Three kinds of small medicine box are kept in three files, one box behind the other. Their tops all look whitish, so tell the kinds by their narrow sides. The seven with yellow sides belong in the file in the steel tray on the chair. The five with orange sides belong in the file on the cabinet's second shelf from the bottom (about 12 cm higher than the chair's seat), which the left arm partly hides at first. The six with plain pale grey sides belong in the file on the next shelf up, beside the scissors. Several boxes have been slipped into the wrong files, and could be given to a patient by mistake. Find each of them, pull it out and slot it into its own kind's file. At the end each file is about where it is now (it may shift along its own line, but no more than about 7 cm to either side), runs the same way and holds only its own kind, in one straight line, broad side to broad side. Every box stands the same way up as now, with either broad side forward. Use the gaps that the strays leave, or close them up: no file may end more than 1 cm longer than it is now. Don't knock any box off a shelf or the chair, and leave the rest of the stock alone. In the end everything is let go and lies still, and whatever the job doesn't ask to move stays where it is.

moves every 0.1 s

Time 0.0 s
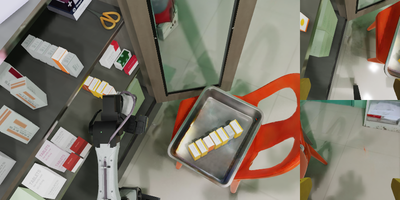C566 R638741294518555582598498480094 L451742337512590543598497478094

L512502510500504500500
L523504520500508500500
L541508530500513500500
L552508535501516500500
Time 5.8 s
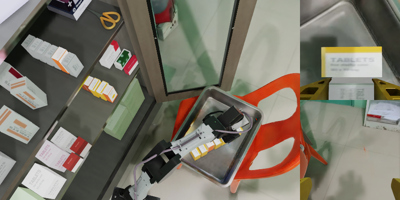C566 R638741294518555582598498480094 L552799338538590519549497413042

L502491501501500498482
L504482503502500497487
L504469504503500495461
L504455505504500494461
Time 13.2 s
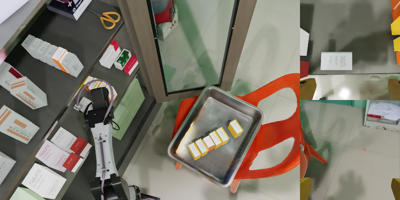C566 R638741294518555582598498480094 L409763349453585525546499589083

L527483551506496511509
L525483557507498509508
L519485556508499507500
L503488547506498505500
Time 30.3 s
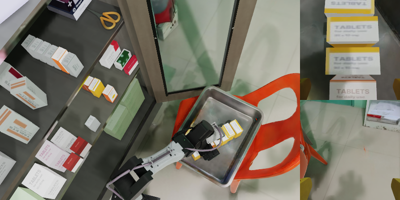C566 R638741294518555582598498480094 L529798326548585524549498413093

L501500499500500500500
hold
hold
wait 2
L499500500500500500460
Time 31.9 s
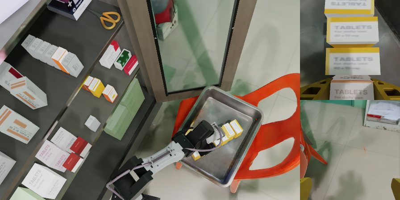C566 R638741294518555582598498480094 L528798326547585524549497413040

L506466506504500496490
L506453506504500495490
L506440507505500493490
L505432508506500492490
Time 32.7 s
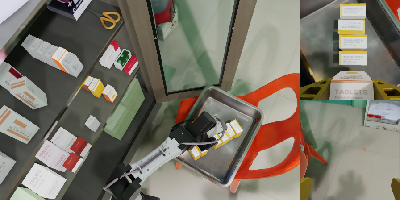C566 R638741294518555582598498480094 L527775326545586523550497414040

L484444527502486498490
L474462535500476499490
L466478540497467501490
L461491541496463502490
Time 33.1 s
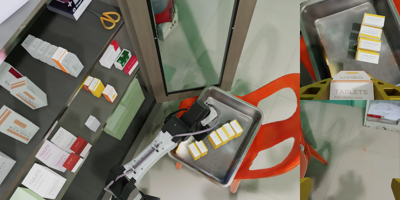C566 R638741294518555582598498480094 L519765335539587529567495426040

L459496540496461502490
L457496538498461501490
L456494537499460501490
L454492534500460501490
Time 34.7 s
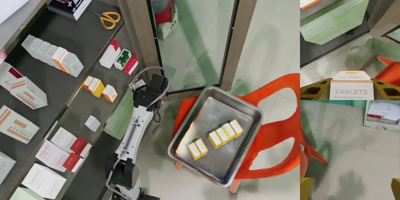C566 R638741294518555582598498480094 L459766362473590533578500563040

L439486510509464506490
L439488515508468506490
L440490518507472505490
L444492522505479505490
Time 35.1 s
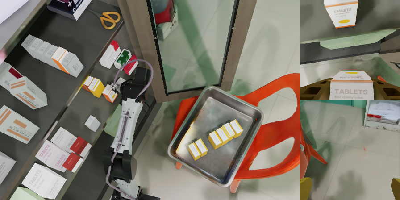C566 R638741294518555582598498480094 L441765367461588527555499584040

L448493523503485505490
L460495519502490505490
L470497515501493505490
L482496509500497505490
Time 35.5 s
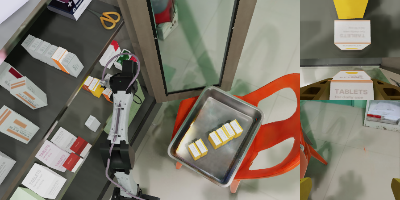C566 R638741294518555582598498480094 L430766373458588523546498589040

L488494505501498504490
L490492502501498504490
L490491501501498504490
L490491501501498504490
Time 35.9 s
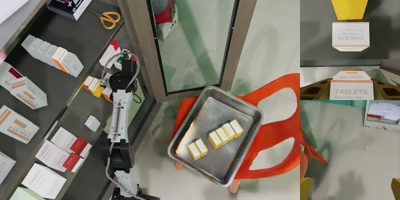C566 R638741294518555582598498480094 L430767374458588523546499589040

L490492501501498504490
L490492501501498504490
L490492501501498504490
L490492501501498504490
L490492501501498504490
L490492502501498504490
L492493501501499504490
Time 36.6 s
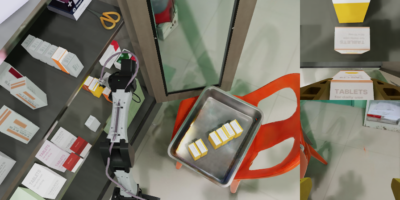C566 R638741294518555582598498480094 L429765374457587523545499589040

L494496501501499503490
L496498500
L497498500
L497498500
L497498500
L497498500
L497498500
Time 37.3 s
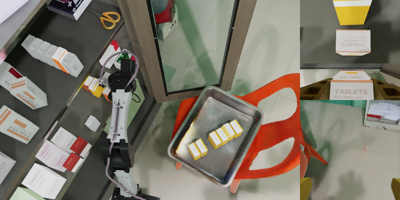C566 R638741294518555582598498480094 L428765374455587523544499590040

L497498500
L498499500
hold
hold
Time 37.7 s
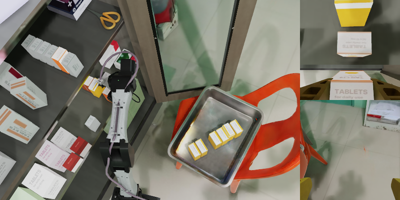C566 R638741294518555582598498480094 L427765374454586523544499590040

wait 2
L496504505500501499505
L492509510
L487513513498501498500
L486518514497501498500
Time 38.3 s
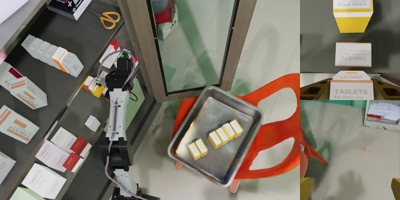C566 R638741294518555582598498480094 L423767377454586523543499590040

L486515515498501497500
L488510514499502497500
L488505513
L488504512501501498500
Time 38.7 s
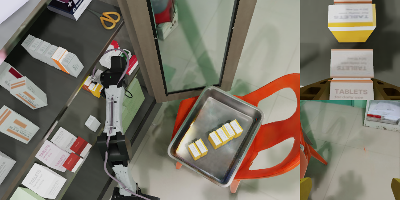C566 R638741294518555582598498480094 L418770380454586522543500590040

L494503509
L500503506
L503502505500501498540
L504502505500501498540
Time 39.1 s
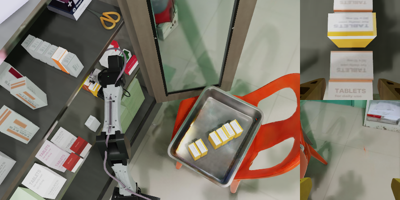C566 R638741294518555582598498480094 L416770381454586522543500590068

L504503504500501498535
L504505502499501498515
L504505502499501498507
L504505502
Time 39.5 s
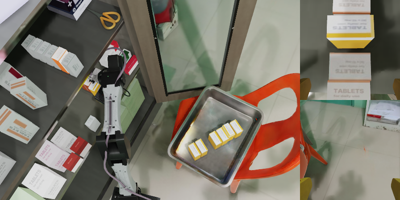C566 R638741294518555582598498480094 L416769382454586523543499590093

L504505502
L504505502
L503502499
L501499495499500500500
L493492495501500505500
L486485495503500511500
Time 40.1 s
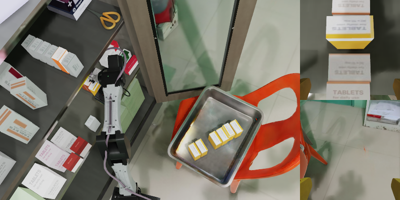C566 R638741294518555582598498480094 L416769382453586523543499590093

L479484498505500514500
L474481499506500516500
L472492502503500514500
L472506503499500511500
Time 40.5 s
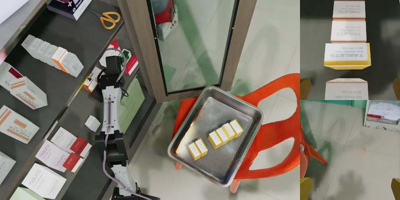C566 R638741294518555582598498480094 L408769386442576529543498590093

L474511503497500508500
L476514503497500506500
L478517504497499504500
L481519503497499503500
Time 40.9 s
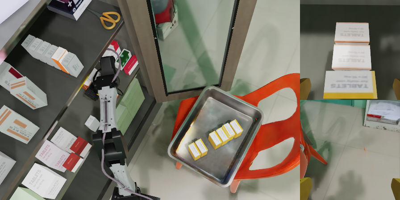C566 R638741294518555582598498480094 L400770390437571531543498590093

L488516501497499502500
L494512497496500501500
L499505498497501500500
L501500500499501500500
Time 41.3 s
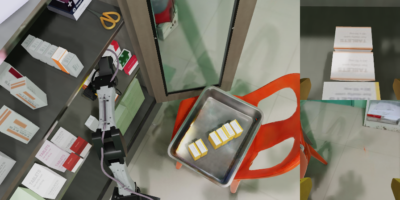C566 R638741294518555582598498480094 L398771390437571531543499590093

hold
hold
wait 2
L500500500500500500468
L500500500500500500468
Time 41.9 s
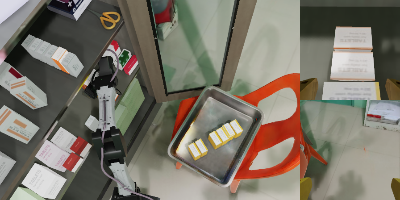C566 R638741294518555582598498480094 L398771390437571531543499590069

L500500500500500500469
L500500500500500500483
L502499500501500500483
L504498501501500500487
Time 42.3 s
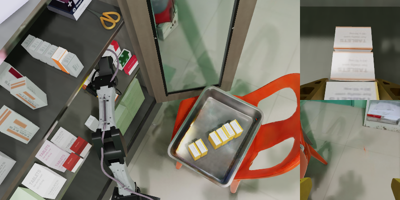C566 R638741294518555582598498480094 L398771390437571531543499590051

L505491500502499500460
L506483500502499501460
L506471498504499501460
L507461497507499502490
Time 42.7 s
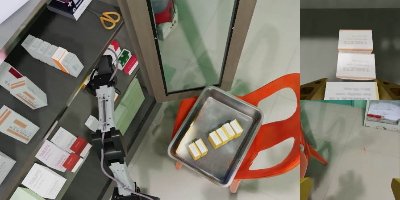C566 R638741294518555582598498480094 L399768389437572529543500590051

L505470493505499501490
L503478490504500500490
L499481483504502500490
L496481476504503500490
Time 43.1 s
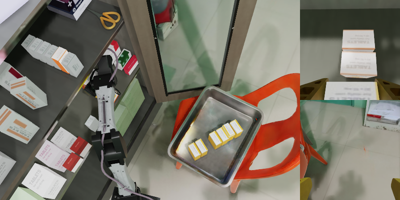C566 R638741294518555582598498480094 L399766387437572530543501590051

L493483469503504500490
L488484466503504500490
L486487464503503500490
L486488465504502500490
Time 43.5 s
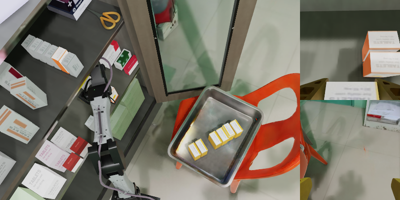C566 R638741294518555582598498480094 L394765377437571532545499589051

L498489468503501501490
L509489470502501501490
L525489473504500501490
L534487473506498502490
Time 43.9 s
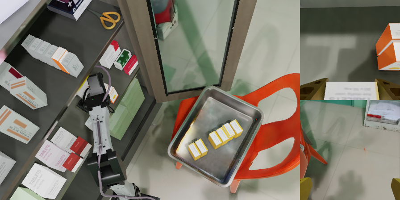C566 R638741294518555582598498480094 L395764368437571531545500589051

L543487474507498502490
L544488472507497501490
L545488470506497501490
L548488470506498501490
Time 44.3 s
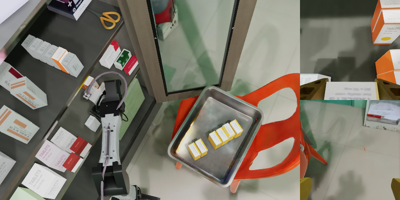C566 R638741294518555582598498480094 L411763361438571533547500588051

L557490473505504499490
L562492474504509498490
L567496481501517496490
L570499487499523494490
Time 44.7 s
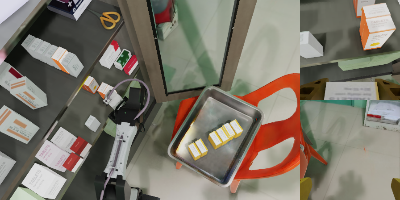C566 R638741294518555582598498480094 L433762355445572542561500580051

L565504493496529493490
L561509495493532493490
L557509497492535494490
L558508497493536494490
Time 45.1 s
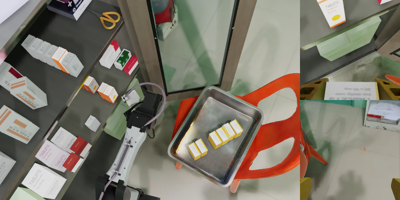C566 R638741294518555582598498480094 L450764355462578550580500560051

L558506494495537494490
L558504491496538494490
L558501488497538495490
L558500486498538495490
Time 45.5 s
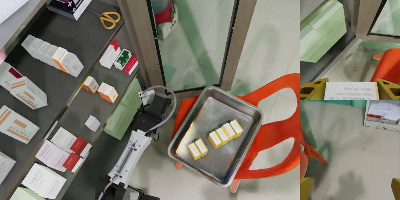C566 R638741294518555582598498480094 L470766355488582556597498524051

L558499483500538496490
L557499480500538496490
L556498477501539496490
L556496475502539496490
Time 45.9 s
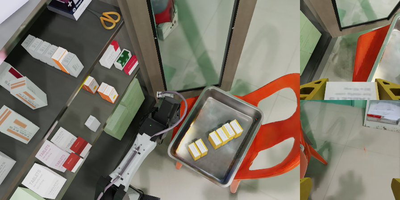C566 R638741294518555582598498480094 L485766352509582557600495492051

L555495472503539496490
L554493469504539495490
L552492467505539495490
L551491464505539495490
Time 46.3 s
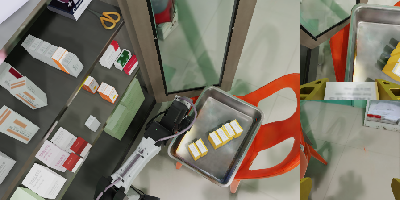C566 R638741294518555582598498480094 L503765345533579551588494453051

L549490461506538495490
L547489459507538494490
L544493458507535494490
L541497457507533494490
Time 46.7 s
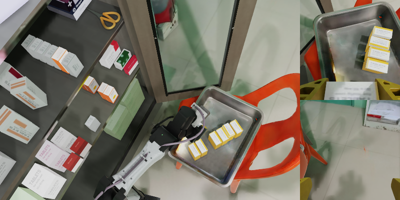C566 R638741294518555582598498480094 L517764335552574542567495426051

L537507461506526495490
L534515466505520495490
L525516475503513496490
L517515481501508497490
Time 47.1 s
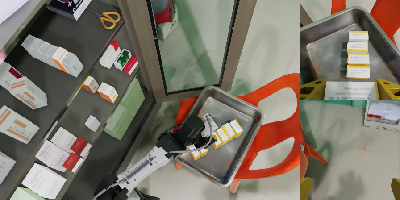C566 R638741294518555582598498480094 L527768328562569537552499415051

L509511487499505498490
L505509489498503499490
L504506490498503499490
L504505490498503499490
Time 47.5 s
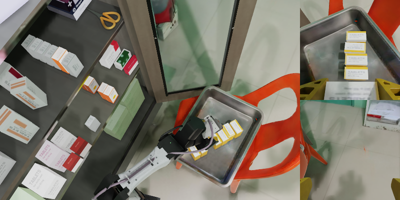C566 R638741294518555582598498480094 L527769327563569536551499414051

L504505490498503499490
L504505491498503499490
L504505491498503499490
L503504491498503499490
L503504490498503498490
L503503490498503498490
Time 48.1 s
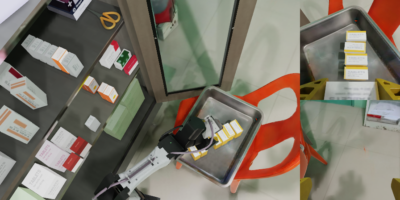C566 R638741294518555582598498480094 L528769327563569536551499414051

L503503490498503498490
L503503490498503498490
L503503490498503498490
L506507487497504498505
L508511484496506498500
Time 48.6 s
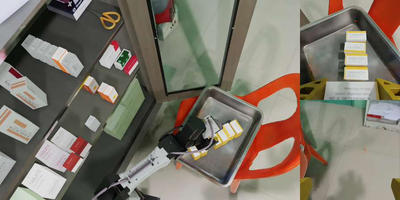C566 R638741294518555582598498480094 L528770327563569536551499414051

L509516482495506498500
L509520482494506499500
L507521483495505499500
L506521485495505499500
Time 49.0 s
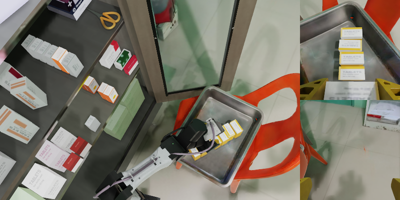C566 R638741294518555582598498480094 L529774326564569534549497413051

L504522486496504499500
L503524487496504499500
L502532487496503499500
L502539487496503499500
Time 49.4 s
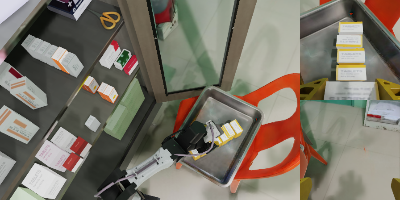C566 R638741294518555582598498480094 L530781326564569534548497413051

L501543486495503500500
L500543486495503500500
L502532487496503499500
L502524487497503498500
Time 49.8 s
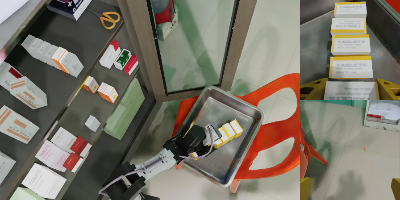C566 R638741294518555582598498480094 L529793326564570533548497413051

L503514487497503498500
L502508487497503499500
L502505487497503499540
L502504488497503498540
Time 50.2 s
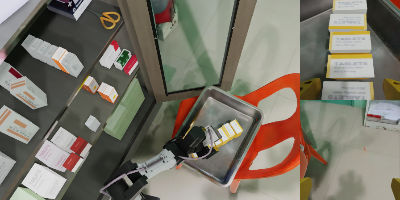C566 R638741294518555582598498480094 L529795325564569533548497412080

L502504488497503498524
L502505488497503499500
L501505487496503499500
L501505488496503499500
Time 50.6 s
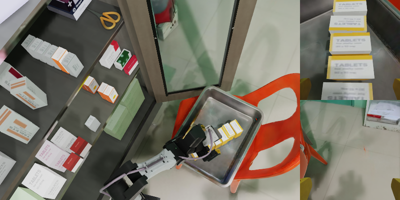C566 R638741294518555582598498480094 L530795325564569533548497412093

L502505488496503499500
L502505487496503499500
L504495490498503497500
L507485492500503495500
L505475496501501495500
L503465500502500495500
L501446508504496494500
L498432515506493494500
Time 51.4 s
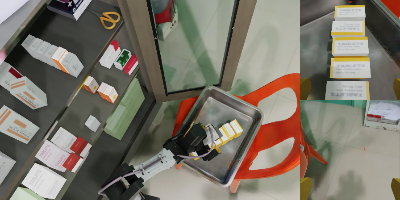C566 R638741294518555582598498480094 L529788326563570533549497413093

L490428529510486494500
L481431543513479494500
L471437549514474495500
L465440549514472496500
